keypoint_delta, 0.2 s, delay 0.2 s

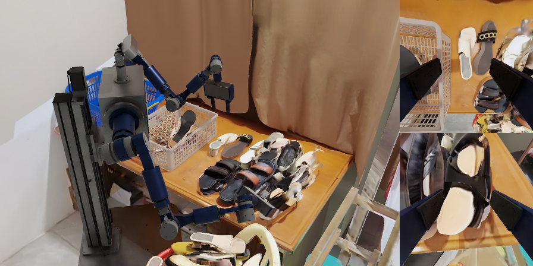R 288 1223 1236, 42 68 60, 71 17 -69, 73. L 113 1078 1794, 12 99 9, 85 -6 -52, 78. Camera 1312, 0 56 83, 100 0 0

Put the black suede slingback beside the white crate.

R517500518495503497503496504 L500500500496500503504499498
